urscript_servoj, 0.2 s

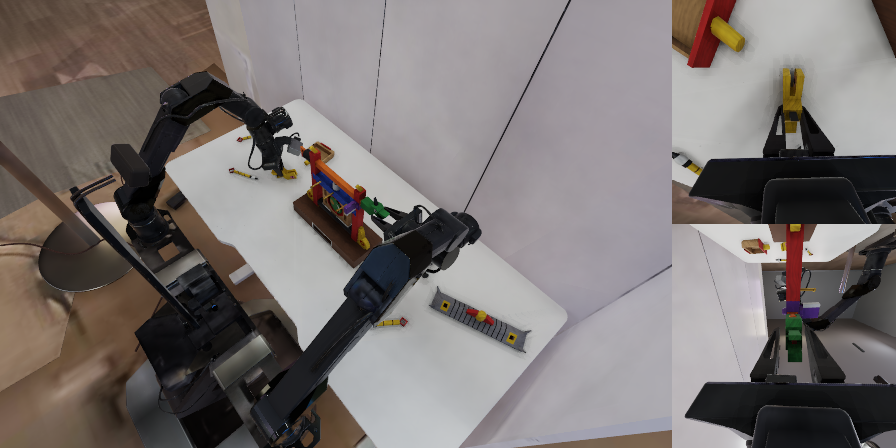R joints 1 141 -120 65 76 94, 430 -162 224, 0 97 -26, -100 0 0, 35. L joints -5 134 -82 25 -10 38, 420 267 28, 17 -18 -97, -70 -71 0, 21. Camera 30 -471 900, 37 43 -82, 76 -65 0
servoj([0.0130, 2.4645, -2.0985, 1.1369, 1.3259, 1.6391]) # right
rq_move(162) # right
servoj([-0.0903, 2.3378, -1.4294, 0.4450, -0.1783, 0.6654]) # left
rq_move(199) # left

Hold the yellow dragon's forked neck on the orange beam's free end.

rq_move(161) # right
servoj([-0.0924, 2.3336, -1.4314, 0.4497, -0.1766, 0.6634]) # left
rq_move(255) # left
